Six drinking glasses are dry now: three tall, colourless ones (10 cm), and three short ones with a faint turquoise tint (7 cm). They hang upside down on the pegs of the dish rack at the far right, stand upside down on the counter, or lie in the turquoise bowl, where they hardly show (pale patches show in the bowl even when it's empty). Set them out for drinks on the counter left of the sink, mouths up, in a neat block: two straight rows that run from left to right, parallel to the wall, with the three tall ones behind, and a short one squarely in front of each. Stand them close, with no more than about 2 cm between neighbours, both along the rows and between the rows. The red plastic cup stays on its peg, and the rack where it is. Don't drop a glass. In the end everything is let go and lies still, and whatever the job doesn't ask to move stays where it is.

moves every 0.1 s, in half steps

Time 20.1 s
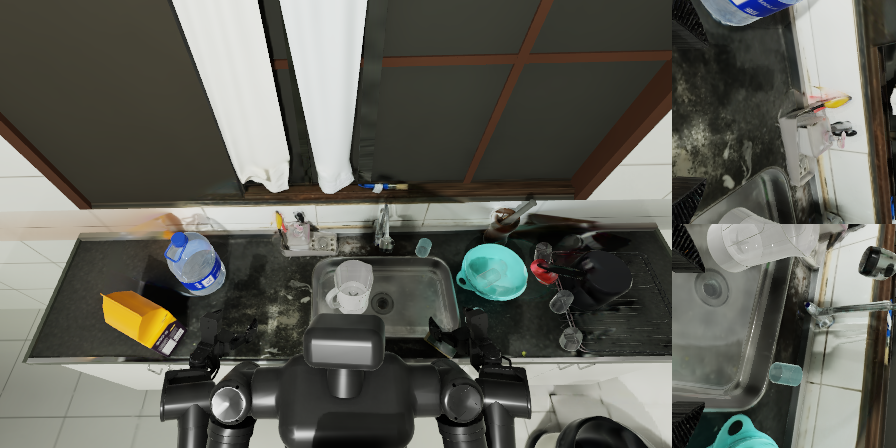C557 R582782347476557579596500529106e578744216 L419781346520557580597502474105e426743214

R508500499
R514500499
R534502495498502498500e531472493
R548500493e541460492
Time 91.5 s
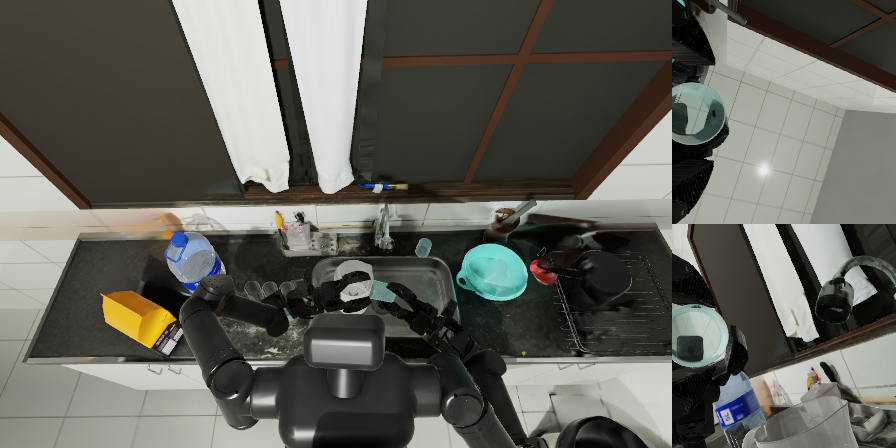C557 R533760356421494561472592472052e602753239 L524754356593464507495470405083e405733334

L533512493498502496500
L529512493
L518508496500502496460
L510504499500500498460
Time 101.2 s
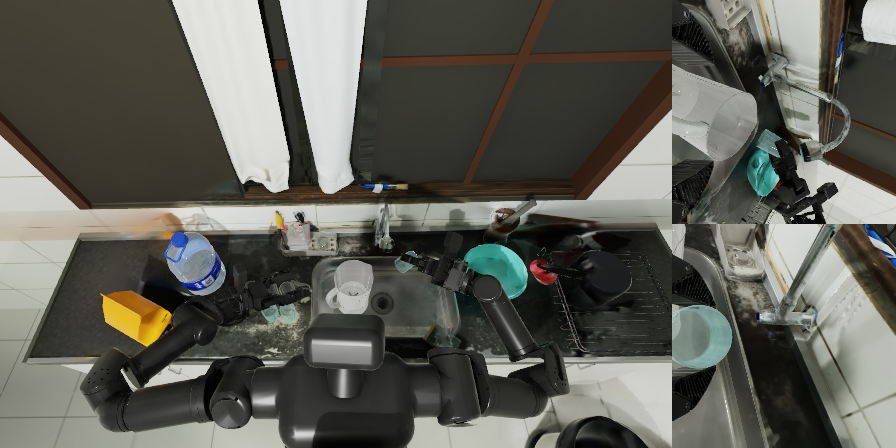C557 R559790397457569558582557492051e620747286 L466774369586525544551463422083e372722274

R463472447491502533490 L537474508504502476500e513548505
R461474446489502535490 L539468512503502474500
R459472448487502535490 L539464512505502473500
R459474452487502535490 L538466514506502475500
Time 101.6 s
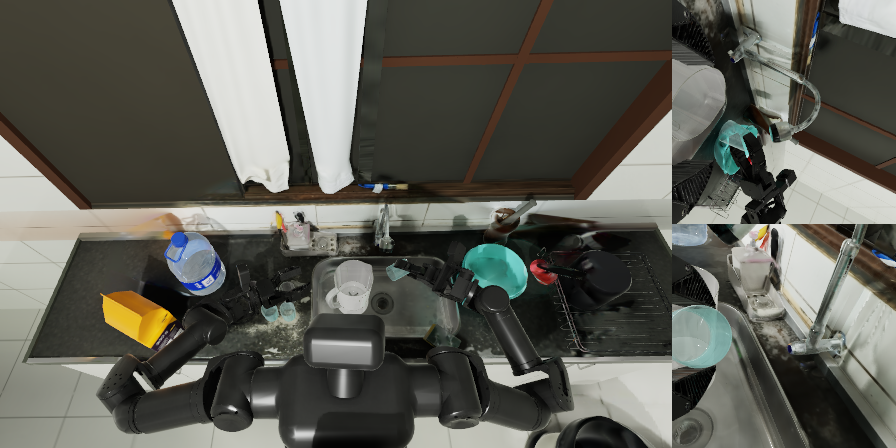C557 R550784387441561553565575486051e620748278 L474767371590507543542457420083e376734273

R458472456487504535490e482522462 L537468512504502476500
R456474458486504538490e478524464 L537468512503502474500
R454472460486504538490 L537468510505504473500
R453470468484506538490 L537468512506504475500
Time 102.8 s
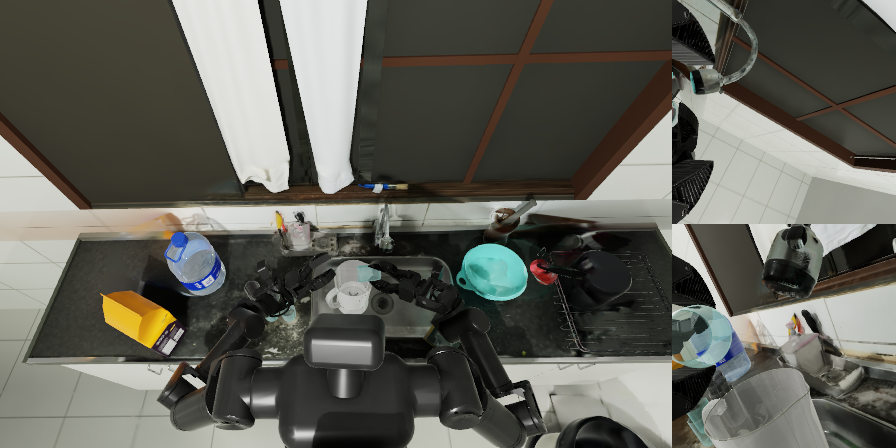C557 R522767376417526549501589454051e606762267 L495751376586466538518451415083e398763277

R458464506494504519490 L522504504
R466470505495504515490 L518506502
R480482504497502508490 L510506501
R482484504497500506490 L508506501
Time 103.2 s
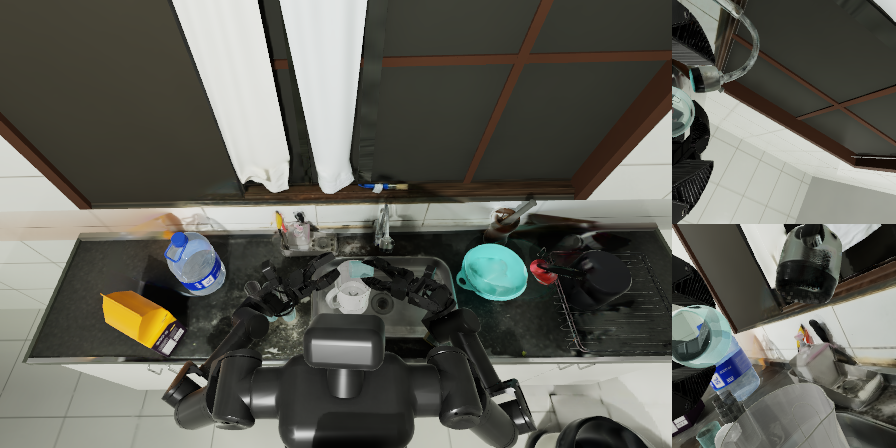C557 R517763377416522550493587451051e602765268 L498752377586466538518451415083e400765278

R484484506497502508490 L508506501
R482480504499500508490 L508506501
R486484503499500506490 L506506501
R488486503e480514502 L506506501e512508497
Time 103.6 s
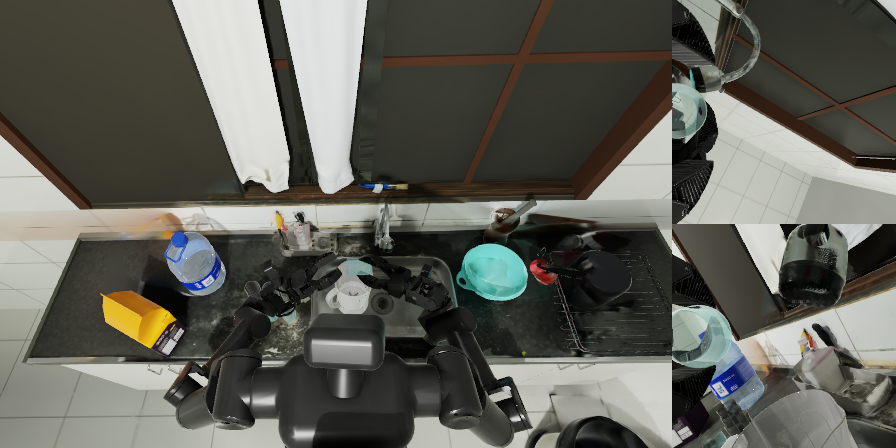C557 R514761378416520550489585449051e600767269 L500752377586466538518451415083e401765279

R488488501498502504490e478514500 L506506501e512508497
R490486503501502506490 L502504502
R492488503 L500504502
R492492503500500502490 L500504502
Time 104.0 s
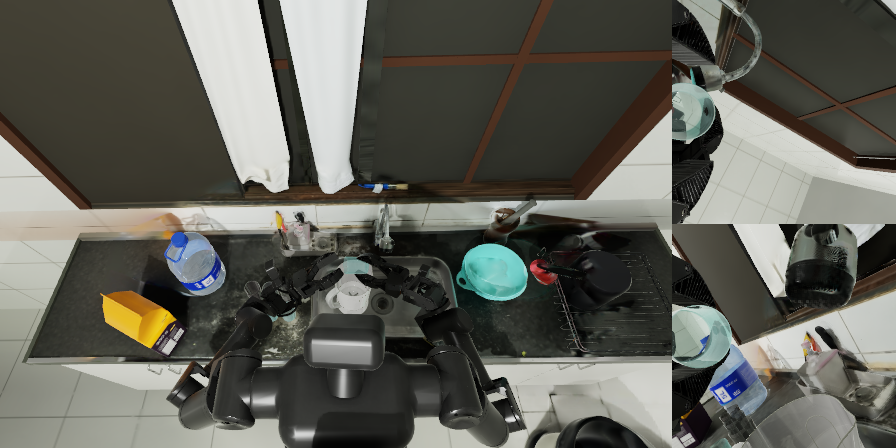C557 R513760379416518551487585448051e597768269 L500752377586466538518451415083e402766278

R494492503498500502490 L502504502
R494492501 L502504502
R496492498e490506499 L500504500
R498494498e490506497 L500504500
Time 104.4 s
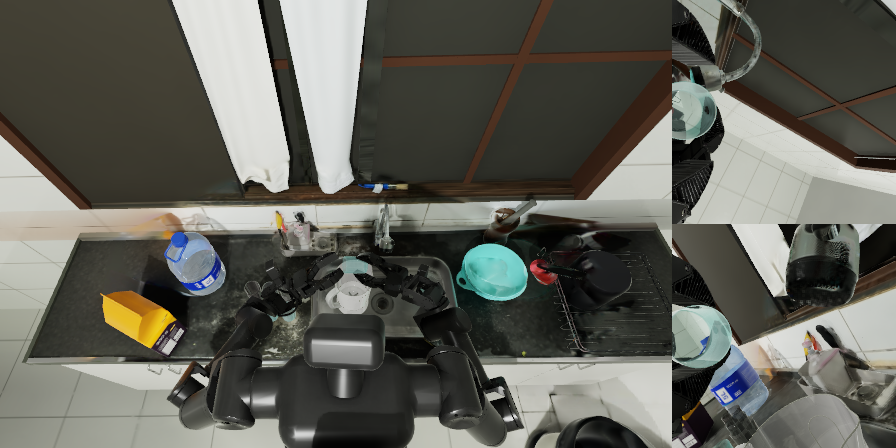C557 R512759379416518551486584447051e596769269 L501752377586466538518451415083e403767279

R500494500 L500504500
R500496500 L500504500
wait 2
L506504499
L510506499
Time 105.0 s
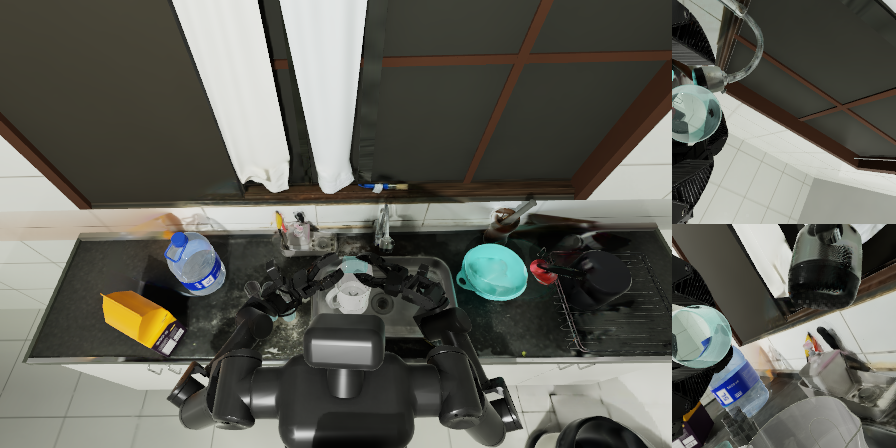C557 R512759379416518551486584448051e596769269 L501753377586466538518451415083e403767279

L524508500
L532510501
L534508501
L532506501
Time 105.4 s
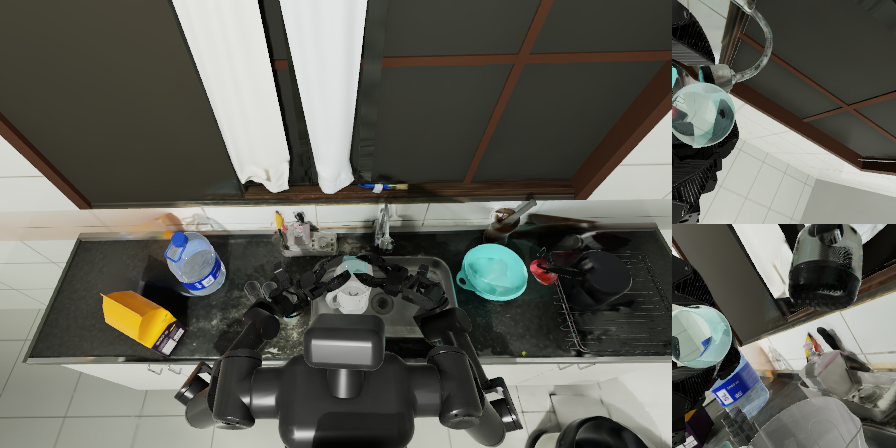C557 R512759379416518551486584448051e596769269 L507756377586467538519451415083e407769279

L520502502500500498460
Re488506497 L510500501500500498460
Re488506497 L502498502500500498460
L502496500500500500460
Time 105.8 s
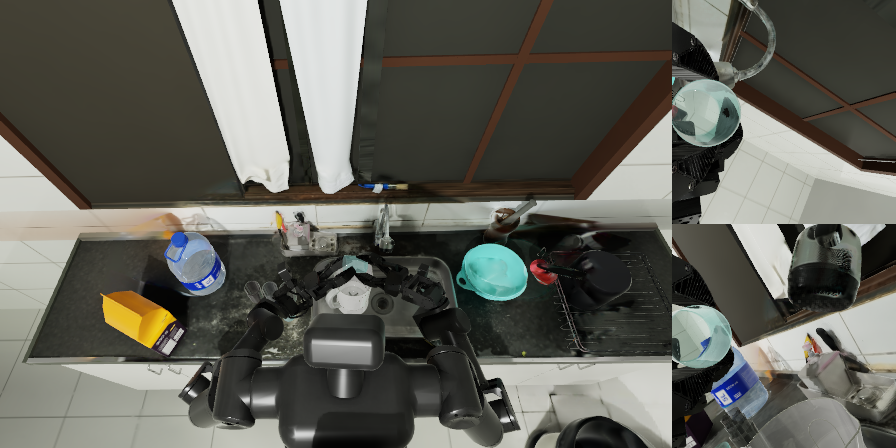C557 R512758379416517551486584448051e595770269 L509756377586466538518450415054e409770280

L500498502500500500460
L500498502500500500460
R502500498500500500530 L498498502500500500460
R504500496500500500530
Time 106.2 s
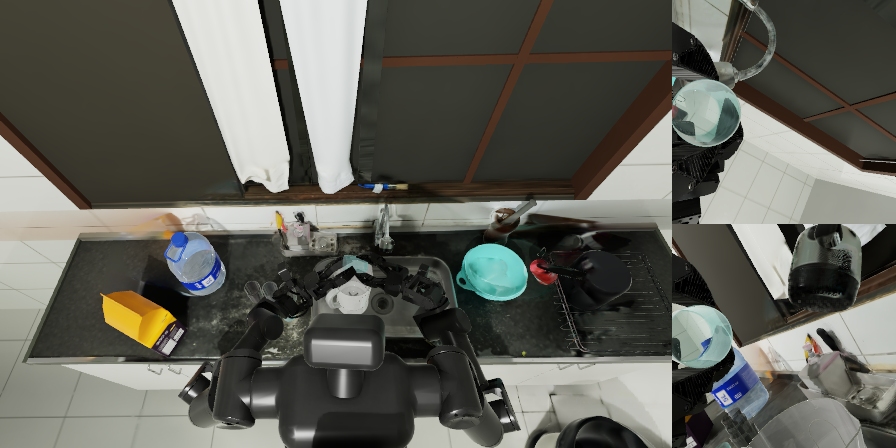C557 R512758378416517551486584448060e595770268 L509756377586466538518450415054e408770280

R517498488500500500527 L488496499
R529496485500500500512 L480494498
R546494477 L467496491499502506490
R556492472 L458498484497502510490
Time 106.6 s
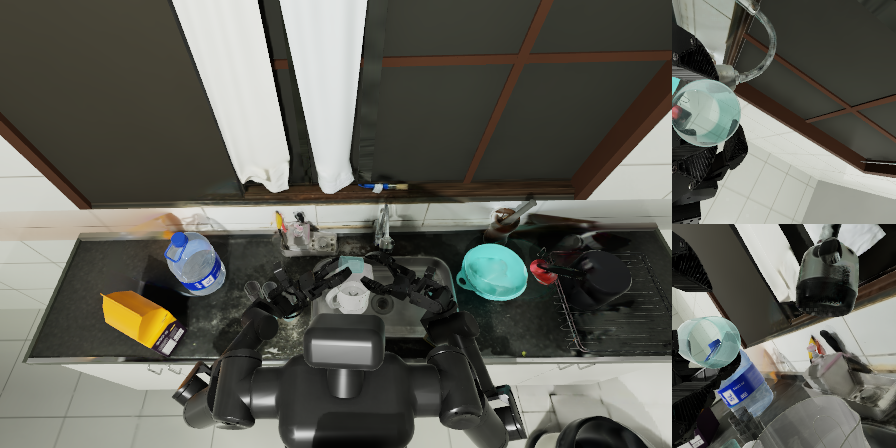C557 R518756374415516550485584448080e597768264 L505756376587469538519449416054e404767279

R558486476e506486463 L448506477496502520490e441458474
R556482480e501492468 L445516471493502527490e431446473
R553472487 L439518474491502531490
R551470489 L437520474489504533490
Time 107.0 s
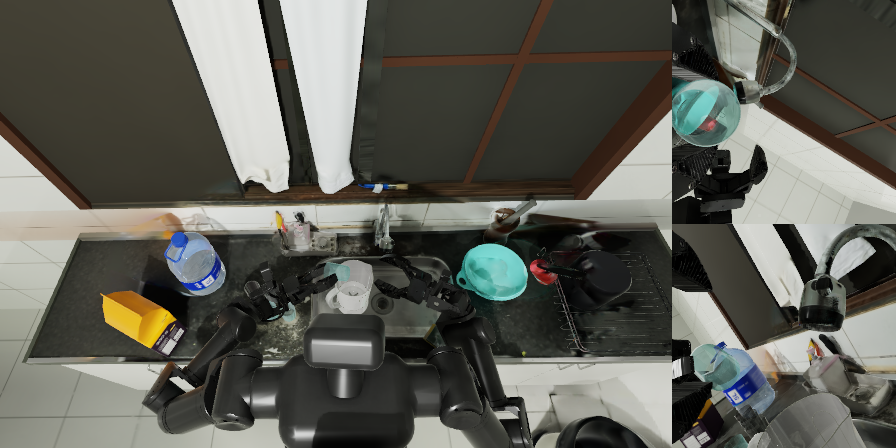C557 R528751370415516550485584448080e599765259 L493760371592489538527448419054e390755275

R543474492 L436520480491506533490
R536482495e493502493 L434522484493506531490
R522490496e483510496 L435522488493504531490
R512492501 L435522488493504531490
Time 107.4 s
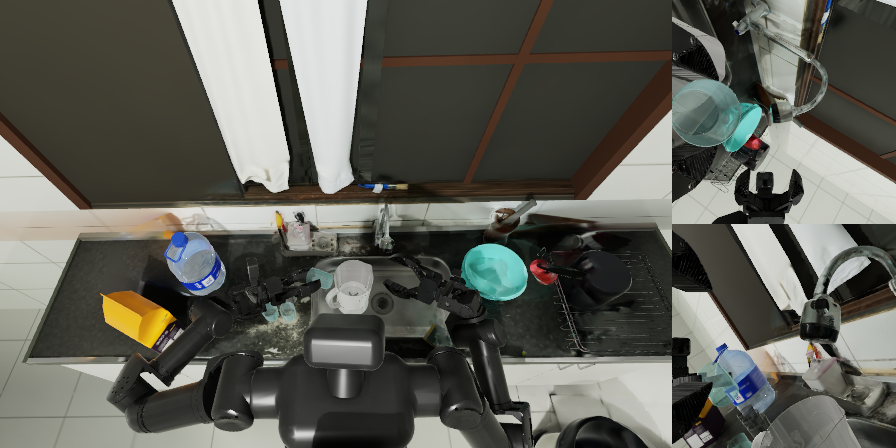C557 R534748369415517551486584448080e599765258 L480765369593512535536450421054e378737275

R506496501 L433522492495506531490e466422501
R504498502 L433524492495506531490e474430501
Re476516502 L431524497497502530490
Re470520503 L431524497497502528490
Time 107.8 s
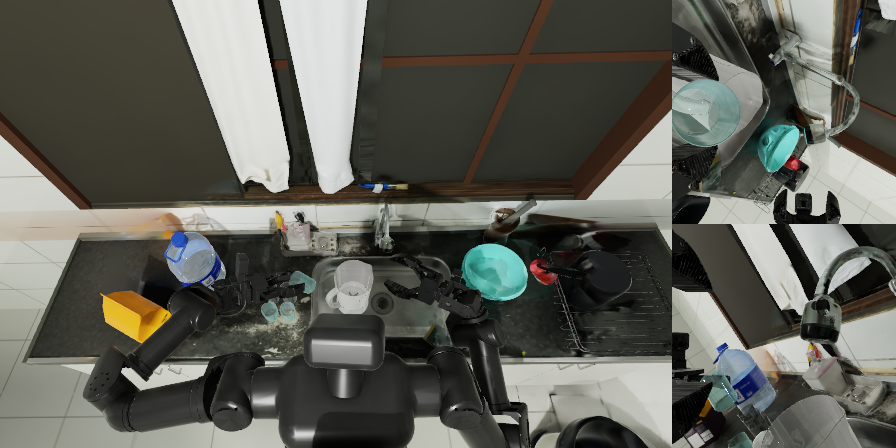C557 R534748368415517550486584448080e597766258 L468770368590531532543456422054e373724275

R503498506 L433524494497502528490
R504500504 L431524497499500528490
R502504502 L433520496501500526490
Re472516503 L435520494501500526490
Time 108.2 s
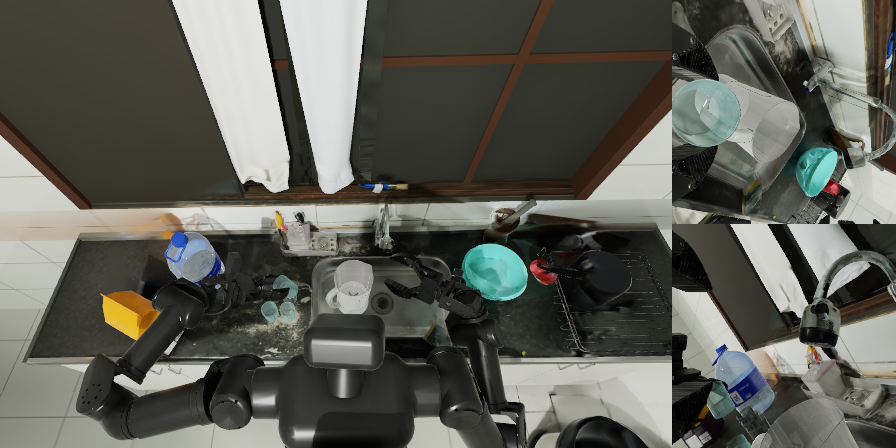C557 R534747369416517551486584448080e595767258 L452776366580551530552465422054e373723270

Re468518505 L435520494503498526490
R500496502 L435522492502496524490
L437524490502496524490
L437524490503496526490
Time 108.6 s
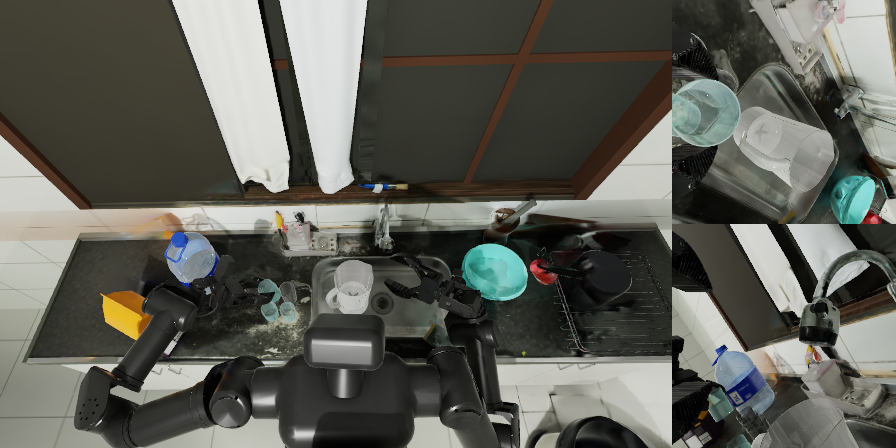C557 R534747369416517551486584448080e592769259 L438782365569565533559477423054e374724265

L439524488503494526490
Re480510504 L438524484504492524490
Re480510504 L440526482506492523490
L440528480504490524490
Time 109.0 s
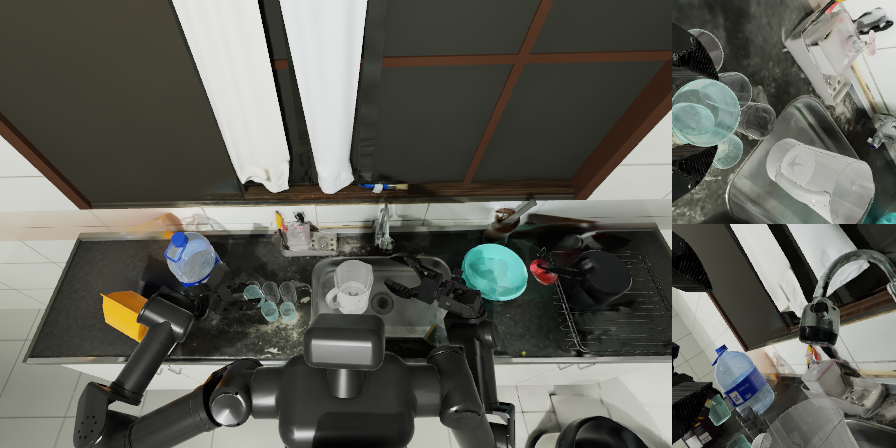C557 R534747369416517551486584448080e590770259 L425787362554575539567491426054e375726258

L450534481504490520490
L456540482506492516490
L475552486503496510490
L489560489501498506490
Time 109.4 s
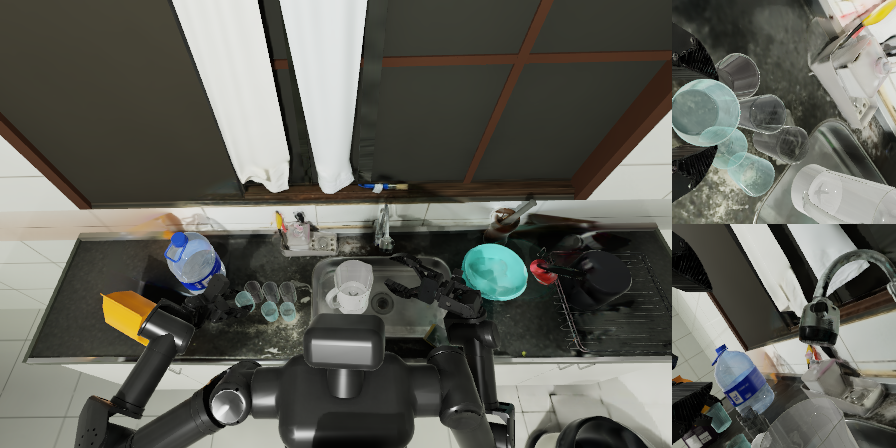C557 R534747369416517551486584448080e590770259 L417796360544578544571500430054e378726252

L497542492
L499536494
L500536500
L500538498
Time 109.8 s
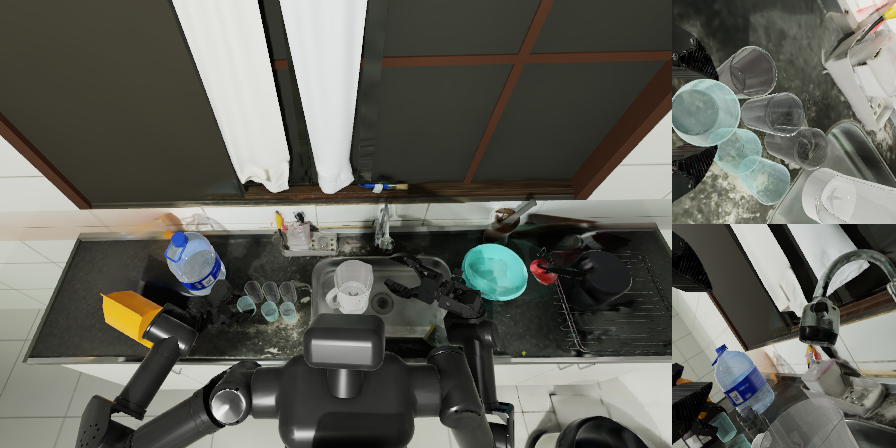C557 R534747369416517551486584448080e590770259 L417804359543579544571500430054e378727252

L502530500
L502524500
L502518500
L500514502
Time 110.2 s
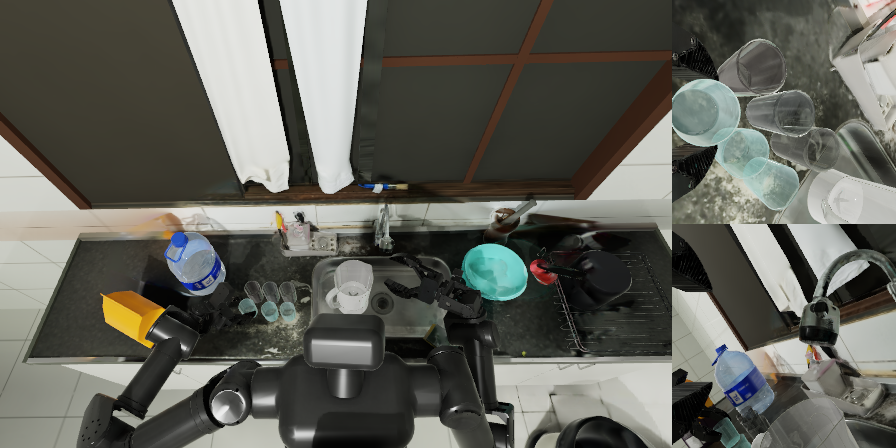C557 R534747369416517551486584448080e590770259 L417809359543579544571500430054e377727253

L500512502
L500510500
L502510500
L500506502
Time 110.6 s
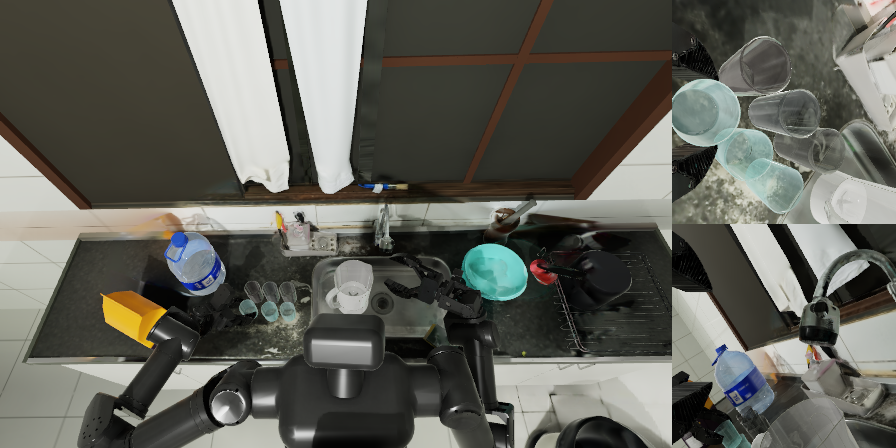C557 R534747369416517551486584448080e590770259 L417811359543579544571500430054e377728254

L500506502
L500506502
L500504502
hold
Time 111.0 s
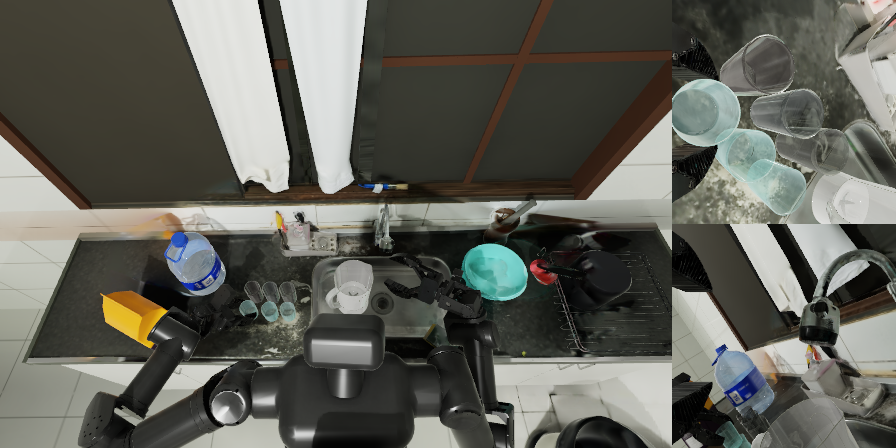C557 R534747369416517551486584448080e590770259 L417812359543579544571500430054e377728254

hold
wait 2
L502504502
L504510502498500502490
L506520503496500502490
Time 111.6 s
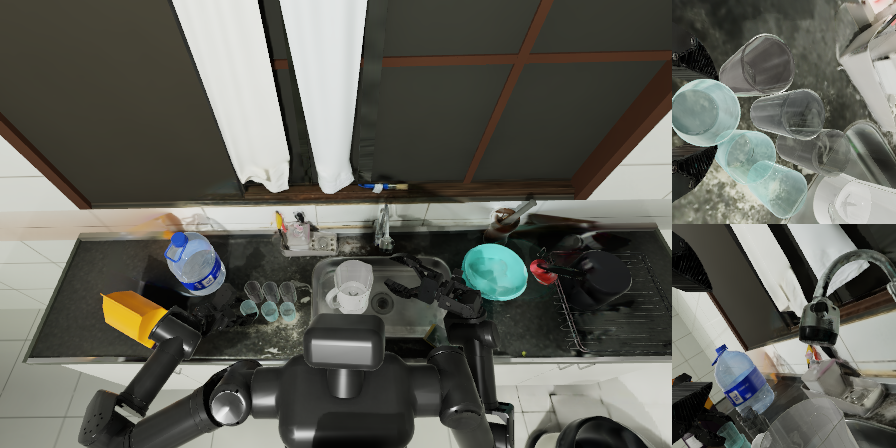C557 R534747369416517551486584448080e590770259 L417813360542579544571501430054e377728256

L507528505494500503490
L506530503
L504528504496500502490
L504518500
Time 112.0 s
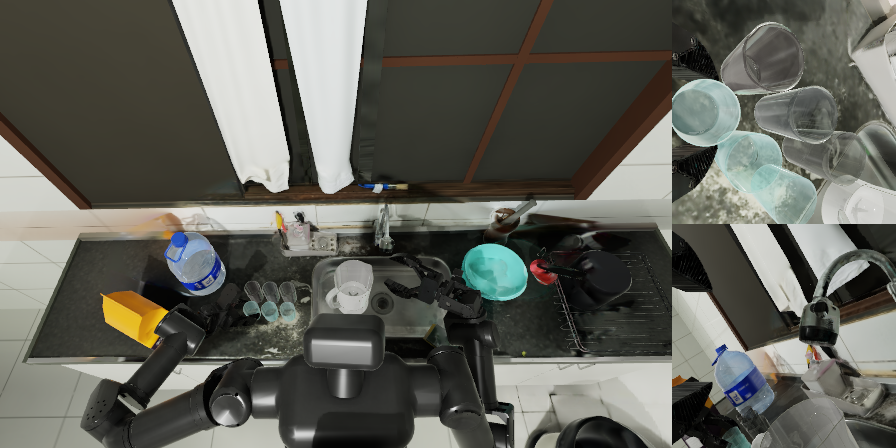C557 R534747369416517551486584448080e590770259 L418818360541581542571500430054e375728261

L502508500
L502504500500500500514
L500500500500500500513
L500482500500500500511
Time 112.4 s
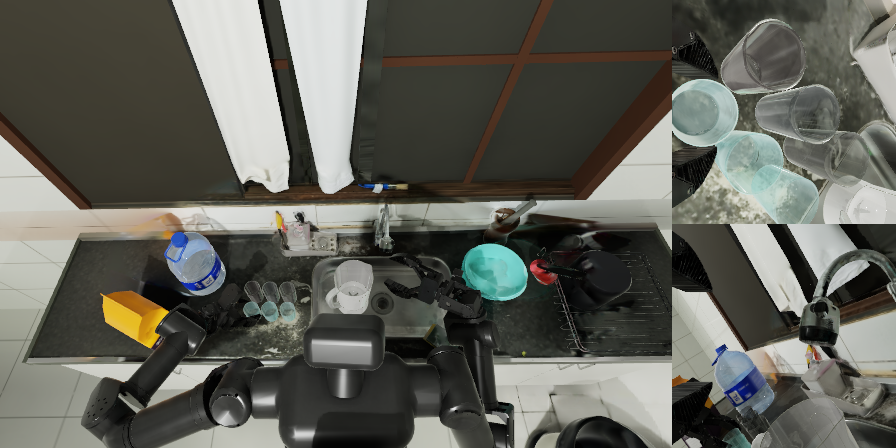C557 R534747369416517551486584448080e590770259 L418819361541581541571500430063e375727261

L500466500500500500505
L500434496
L497410492
L485394485
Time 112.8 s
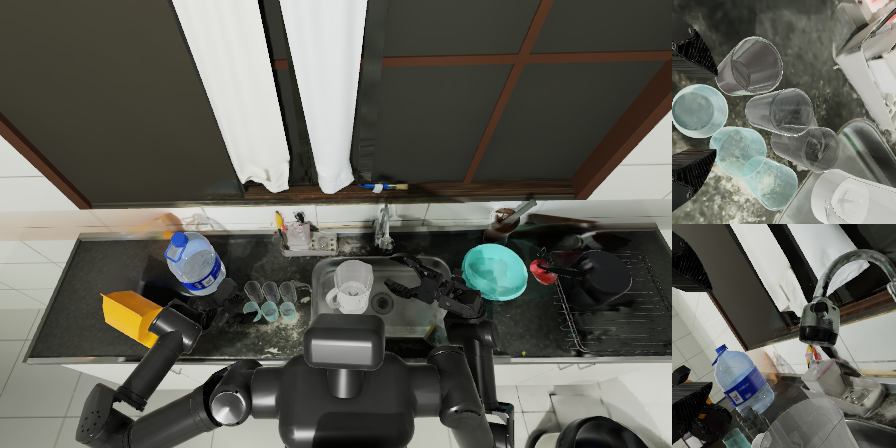C557 R534747369416517551486584448080e590770259 L418805359541582541571499430065e376726256

L474390476
L463404469
L461414468
L467442473
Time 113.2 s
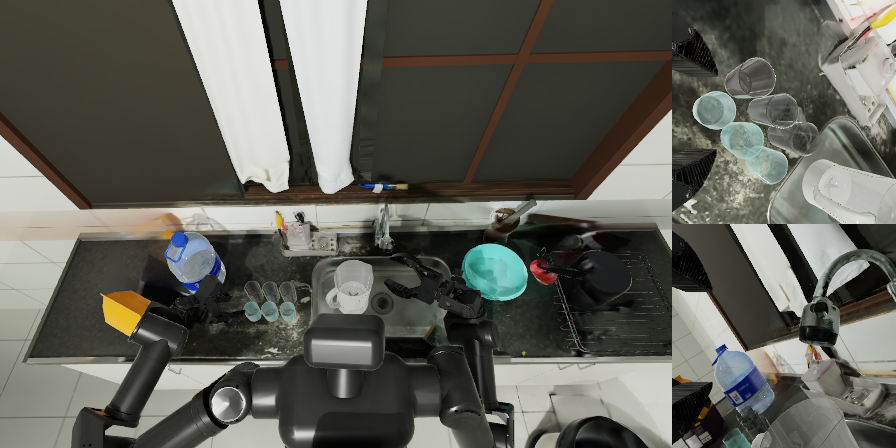C557 R534747369416517551486584448080e590770259 L412787353541581541571499430065e379725247

L476462482
L489484489
L495496494
hold
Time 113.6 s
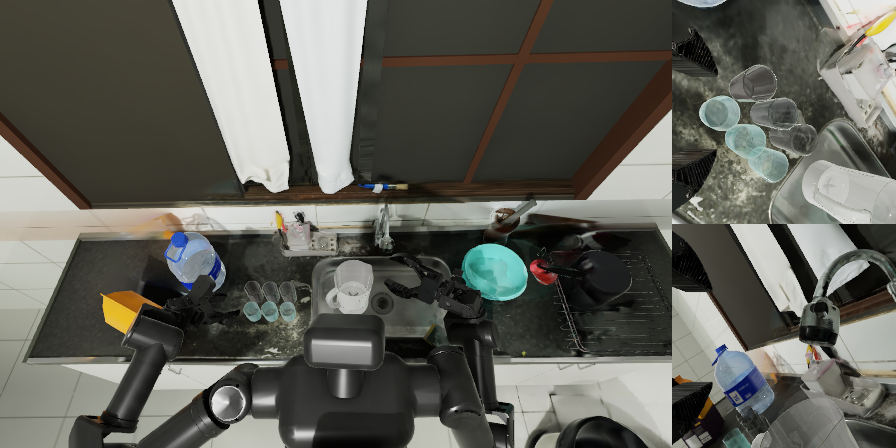C557 R534747369416517551486584448080e590770259 L410783352541581542571500430065e380724244

hold
hold
hold
hold
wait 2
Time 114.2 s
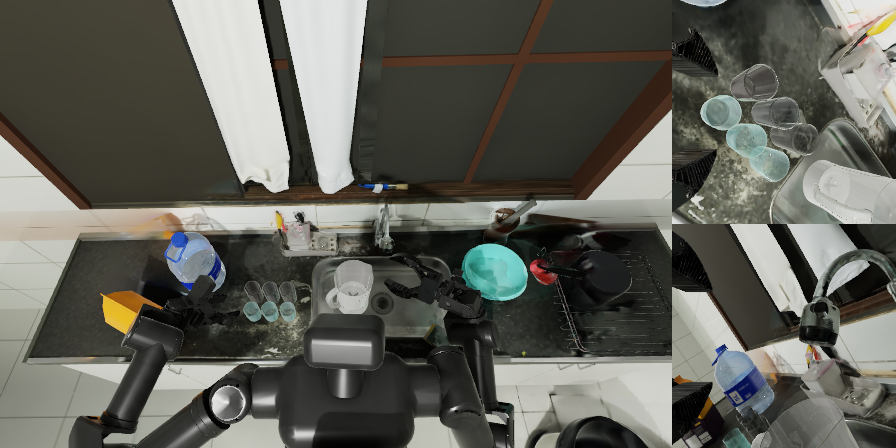C557 R534747369416517551486584448080e590770259 L410783352541581541571500430065e380724244

hold
hold
hold
hold
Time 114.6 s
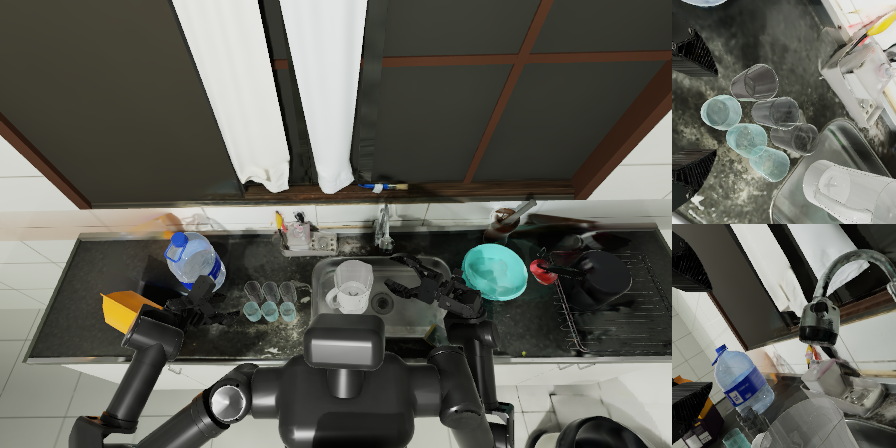C557 R534747369416517551486584448080e590770259 L410783352541581541571500430065e380724244

hold
hold
hold
hold
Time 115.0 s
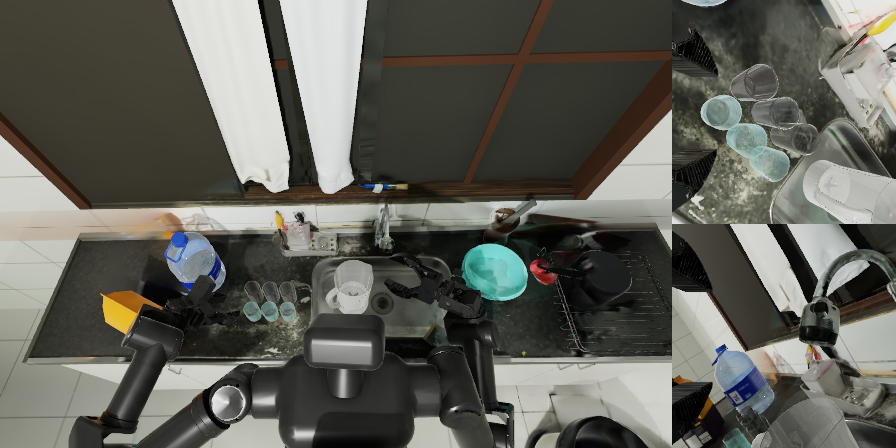C557 R534747369416517551486584448080e590770259 L410783352541581541571500430065e380724244

done
